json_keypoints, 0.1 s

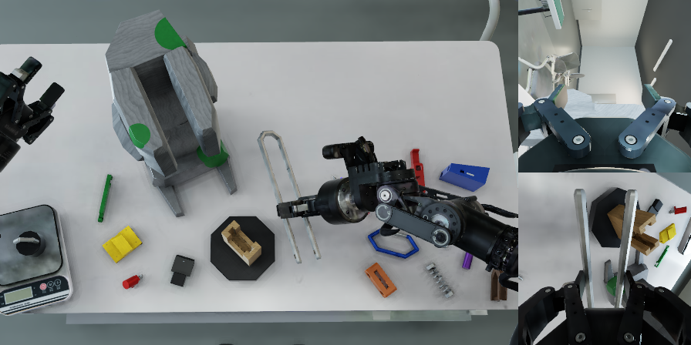R 371 -41 153, 9 52 -85, -27 83 49, 54. L 525 349 375, 84 -55 3, -2 3 100, 87. Camera 141 18 1183, 28 1 -96, 2 -100 0
{"right": {"points": [360.2, -103.5, 254.3, 381.3, -71.5, 134.7, 361.1, -9.8, 170.7]}, "left": {"points": [425.0, 415.3, 370.5, 524.2, 351.1, 428.2, 526.4, 347.8, 320.9]}}

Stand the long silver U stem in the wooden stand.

{"right": {"points": [344.2, -91.7, 272.6, 350.3, -16.7, 177.7, 346.4, 6.3, 201.4]}, "left": {"points": [369.5, 414.4, 358.9, 470.5, 343.7, 394.2, 461.2, 343.4, 304.2]}}
